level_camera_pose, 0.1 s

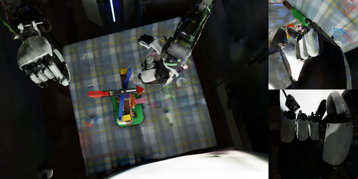R -193 814 190, 89 31 -33, -4 78 63, 4, tips 40 88 68, 40 58 73, 22 77 8, 37 76 -6, 51 75 -20. L 8 970 224, -67 36 -65, 33 93 17, 4, tips 44 -83 64, 42 -51 66, 27 -70 9, 41 -69 -5, 55 -66 -17. Camera 1104, 0 98 20, 100 0 0
R452704297589531467496578563004t500500500i500500500m500500500r500500500l500500500 L502742306433536435533593517004t500500500i500500500m500500500r500500500l500500500

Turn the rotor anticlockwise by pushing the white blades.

R452704297589531467496578562002t500501500 L501743308434536434533593518002
